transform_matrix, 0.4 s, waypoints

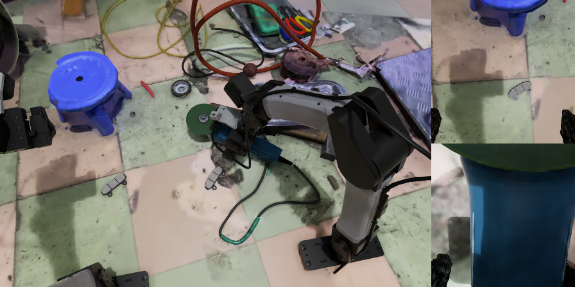R 338 -97 38, 11 19 -97, 81 -58 -2, 80. L 276 337 319, 48 0 -88, 3 -100 2, 94. Camera -39 31 772, 46 -8 -88, -17 -98 -1
right matrix: 0.570 0.814 0.112 0.338 0.791 -0.581 0.193 -0.097 0.222 -0.022 -0.975 0.038; gripper: 0.080
left matrix: 0.877 0.029 0.479 0.276 0.035 -0.999 -0.005 0.337 0.478 0.021 -0.878 0.319; gripper: 0.094

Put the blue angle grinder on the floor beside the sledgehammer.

right matrix: 0.578 0.804 0.139 0.348 0.779 -0.595 0.199 -0.098 0.243 -0.006 -0.970 0.028
